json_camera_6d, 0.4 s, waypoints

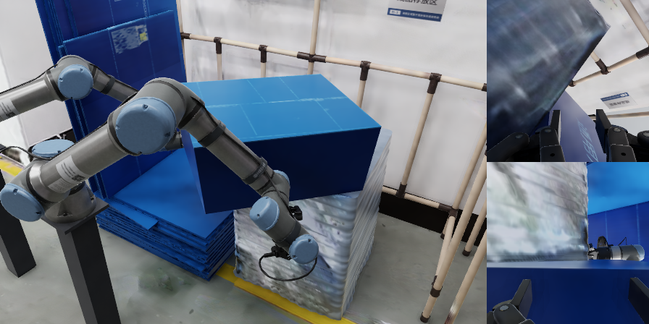R 89 148 1302, -21 -24 95, -97 13 -18, 87. L -63 -135 1788, 97 -17 16, -21 -94 26, 35. Camera 1463, 1 -84 -54
{"right": {"position": [0.089, 0.148, 1.302], "rotation": [0.084, 0.963, 0.258, -0.974, 0.134, -0.182], "gripper": 0.087}, "left": {"position": [-0.063, -0.135, 1.788], "rotation": [-0.107, 0.282, 0.953, -0.211, -0.944, 0.255], "gripper": 0.035}}

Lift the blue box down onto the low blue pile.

{"right": {"position": [0.130, 0.168, 1.340], "rotation": [0.073, 0.965, 0.253, -0.978, 0.118, -0.170], "gripper": 0.087}, "left": {"position": [-0.039, -0.095, 1.775], "rotation": [0.074, 0.440, 0.895, -0.153, -0.882, 0.446], "gripper": 0.036}}
